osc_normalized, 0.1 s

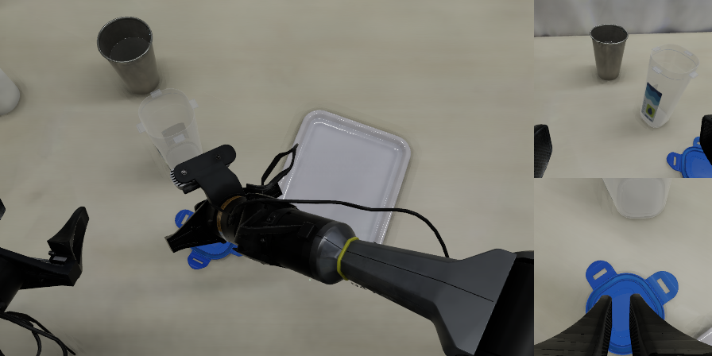R 249 79 100, 34 37 -86, 53 -83 -15, 11. L 195 262 240, 88 -15 -46, -11 -99 11, 99. Camera 46 -7 782, 35 1 -94, 3 -100 0

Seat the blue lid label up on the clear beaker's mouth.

[-0.034, -0.005, -0.030, -0.062, 0.024, -0.058, -0.07, 0.058, 0.038, 0.000, 0.034, 0.070, 0.037, -1.00]
